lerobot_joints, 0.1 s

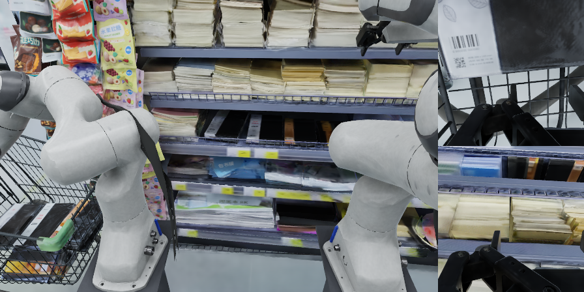R joints -5 -63 -7 -160 -4 128 -10, 352 -367 420, 51 -2 -86, 0 100 -2, 88. L joints 45 76 42 -91 -64 132 -54, 51 896 -167, -3 -13 -99, -18 -97 14, 60. Camera -527 -11 732, 81 10 -58, 9 -100 -5
{"right_j1.pos": -5.0, "right_j2.pos": -63.3, "right_j3.pos": -6.8, "right_j4.pos": -159.7, "right_j5.pos": -3.5, "right_j6.pos": 127.5, "right_j7.pos": -9.5, "right_grip.pos": 100, "left_j1.pos": 45.3, "left_j2.pos": 76.1, "left_j3.pos": 41.6, "left_j4.pos": -91.2, "left_j5.pos": -63.5, "left_j6.pos": 131.8, "left_j7.pos": -53.7, "left_grip.pos": 68}

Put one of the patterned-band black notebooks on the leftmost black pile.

{"right_j1.pos": -5.0, "right_j2.pos": -63.3, "right_j3.pos": -6.8, "right_j4.pos": -159.7, "right_j5.pos": -3.5, "right_j6.pos": 127.5, "right_j7.pos": -9.5, "right_grip.pos": 100, "left_j1.pos": 45.2, "left_j2.pos": 75.6, "left_j3.pos": 40.9, "left_j4.pos": -91.8, "left_j5.pos": -64.7, "left_j6.pos": 132.6, "left_j7.pos": -53.3, "left_grip.pos": 69}
